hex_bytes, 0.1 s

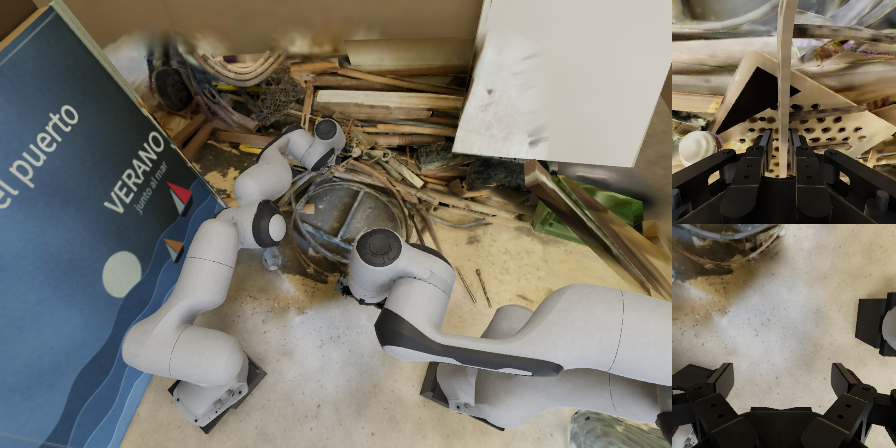R 75 832 245, 1 100 3, 92 0 -40, 85. L 22 1116 964, 14 85 51, -94 -5 34, 17. Camera 1306, 1 88 48, 100 -1 0

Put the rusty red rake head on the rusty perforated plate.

8008008008008008000037F48057E4800800800B7A
